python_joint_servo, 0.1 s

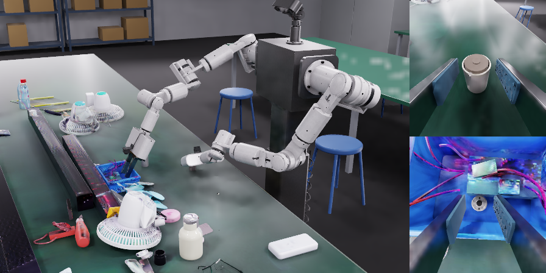R joints -26 91 35 -36 35 61 24, 666 -171 46, 48 6 -88, 16 -99 1, 35. L joints -111 -110 150 -61 -54 37 53, 363 -198 40, 0 -90 -44, -100 0 0, 48. Camera 991 1675 880, -32 -88 -34, -94 34 0
right.servo_j([-0.456, 1.594, 0.620, -0.621, 0.603, 1.057, 0.412])
right.gripper.move(0.035)
left.servo_j([-1.930, -1.924, 2.610, -1.058, -0.943, 0.645, 0.925])
left.gripper.move(0.048)

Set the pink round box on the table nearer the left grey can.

right.servo_j([-0.442, 1.583, 0.616, -0.656, 0.612, 1.090, 0.423])
right.gripper.move(0.050)
left.servo_j([-1.937, -1.915, 2.629, -1.108, -0.894, 0.667, 0.844])
left.gripper.move(0.088)
